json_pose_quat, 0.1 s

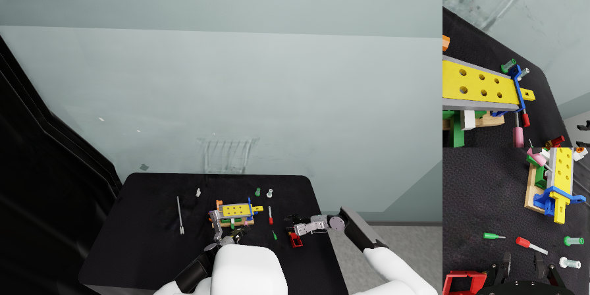R 443 -275 140, 24 66 -71, 81 27 52, 33. L 420 -54 116, 72 -54 -43, -11 -71 70, 14. Camera -79 65 1197, 70 2 -71, 5 -100 3
{"right": {"position": [0.443, -0.275, 0.140], "rotation": [0.073, -0.477, -0.793, -0.373], "gripper": 0.033}, "left": {"position": [0.420, -0.054, 0.116], "rotation": [0.369, 0.840, 0.102, 0.383], "gripper": 0.014}}

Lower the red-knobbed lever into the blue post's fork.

{"right": {"position": [0.451, -0.267, 0.136], "rotation": [0.061, -0.416, -0.841, -0.341]}, "left": {"gripper": 0.000}}
